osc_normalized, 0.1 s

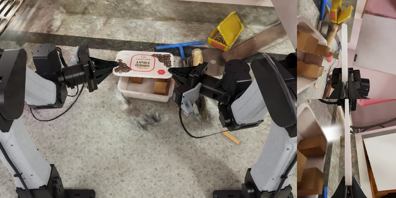R 335 -56 128, 51 85 -9, 23 -3 97, 5. L 362 115 128, 40 -91 -12, 23 -3 97, 5. Camera -120 -10 730, 52 3 -85, 1 -100 -3

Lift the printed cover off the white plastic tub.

[0.000, 0.000, 0.000, 0.000, 0.000, 0.000, 0.10, 0.000, 0.000, 0.000, 0.000, 0.000, 0.000, 1.00]
